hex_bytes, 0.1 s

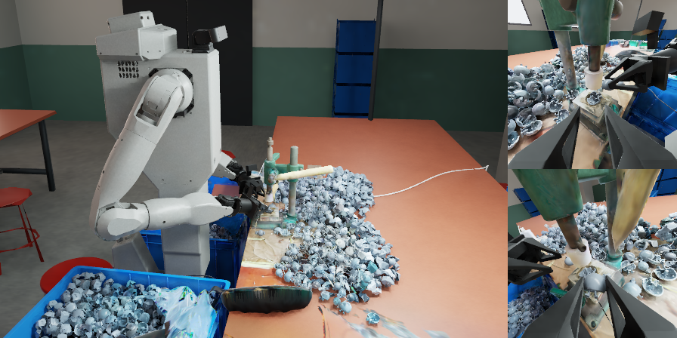R 37 803 1758, 72 30 63, 60 19 -78, 34. L 27 798 1862, 52 19 -83, -85 0 -53, 38. Camera 899, 0 34 94, 100 0 0

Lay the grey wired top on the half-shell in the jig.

7F67EA8487FE7FA7F0ADE8008008008008008008F3
